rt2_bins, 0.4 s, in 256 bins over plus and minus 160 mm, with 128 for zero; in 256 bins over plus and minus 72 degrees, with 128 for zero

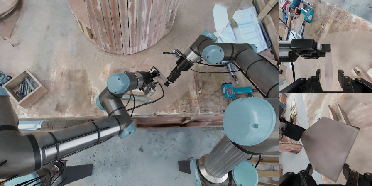R 467 -188 135, -42 56 -71, 70 -30 -65, 70. L 468 -113 195, 42 -57 -71, -43 56 -71, 44. Camera 78 0 985, 36 -3 -93, -4 -100 2

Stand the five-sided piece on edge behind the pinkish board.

0 128 128 128 128 128 128 170 128 127 127 128 128 128 129
